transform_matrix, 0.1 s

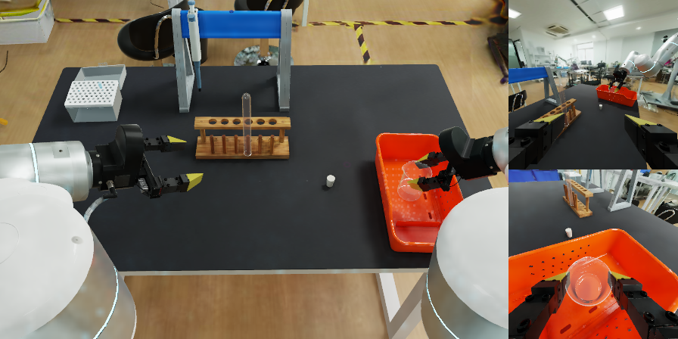R 664 -360 75, 34 57 -75, 87 -50 1, 61. L 590 141 221, 39 -85 -35, -91 -42 0, 84. Camera 55 23 852, 63 -1 -78, -2 -100 0
right matrix: 0.370 0.866 0.336 0.664 0.648 -0.500 0.575 -0.360 0.666 0.005 -0.746 0.075; gripper: 0.061
left matrix: 0.144 -0.908 0.394 0.590 -0.317 -0.420 -0.850 0.141 0.937 -0.003 -0.348 0.221; gripper: 0.084

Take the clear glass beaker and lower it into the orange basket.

right matrix: 0.372 0.866 0.334 0.664 0.648 -0.500 0.575 -0.360 0.665 0.002 -0.747 0.075; gripper: 0.026
left matrix: 0.144 -0.908 0.394 0.590 -0.317 -0.420 -0.851 0.141 0.937 -0.003 -0.348 0.221
